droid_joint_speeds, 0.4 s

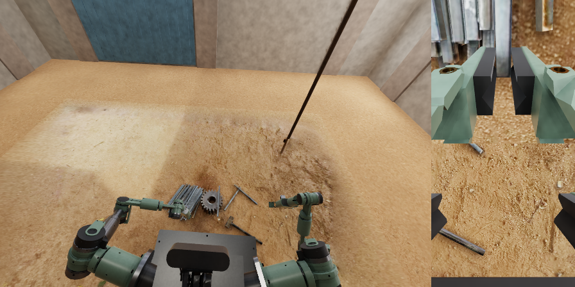R joints 116 -72 -66 -119 27 134 7, 407 -445 297, 28 1 -96, 1 -100 -1, 75. L joints 42 76 -7 -89 -44 73 -66, 386 179 50, 10 -4 -99, -40 -92 0, 11. Camera -87 -33 1422, 67 2 -74, 6 -100 3

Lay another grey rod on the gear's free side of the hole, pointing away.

[0.00, 0.00, 0.00, 0.00, 0.00, 0.00, 0.00, 0.00, -0.24, 0.37, -0.20, 0.09, -0.14, 0.46, -0.67, 1.00]
